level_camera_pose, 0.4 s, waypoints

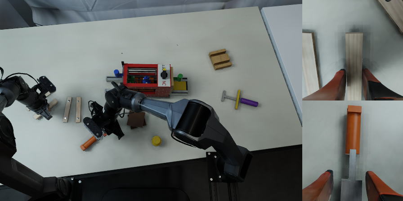R -167 816 169, -36 89 -28, -68 -5 73, 34. L -409 848 260, 1 100 -1, 71 -1 -71, 17. Camera 869, 2 94 33, 100 -2 0
R458704292464589472432495573034 L398712315501600499571499429017

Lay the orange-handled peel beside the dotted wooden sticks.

R456708291464589472433496574034 L398714315501600499570498428001
